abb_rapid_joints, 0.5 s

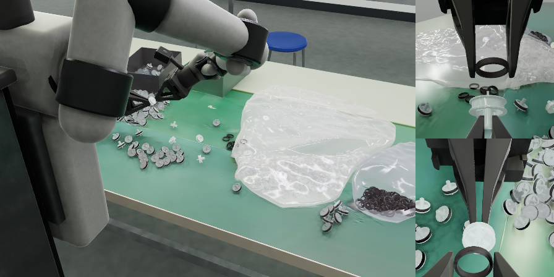R joints -59 24 -75 -68 35 -7 -55, 460 50 144, -18 77 -62, 97 23 0, 24. L joints -16 43 -43 -72 51 -41 -63, 452 95 114, 24 -97 7, -97 -24 -1, 4. Camera -441 -506 692, 76 34 -55, 41 -91 0
T_ROB_R: MoveAbsJ [-59.1,23.8,-74.9,-68.1,35.3,-7.4,-55.4], vmax, fine, tool0;
T_ROB_R: g_MoveTo 24.0;
T_ROB_L: MoveAbsJ [-16.3,43.0,-43.3,-72.4,51.4,-40.9,-62.7], vmax, fine, tool0;
T_ROB_L: g_MoveTo 4.4;

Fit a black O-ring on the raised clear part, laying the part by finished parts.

T_ROB_R: MoveAbsJ [-58.3,21.9,-74.7,-66.6,34.2,-7.3,-54.9], vmax, fine, tool0;
T_ROB_R: g_MoveTo 14.1;
T_ROB_L: g_MoveTo 0.0;
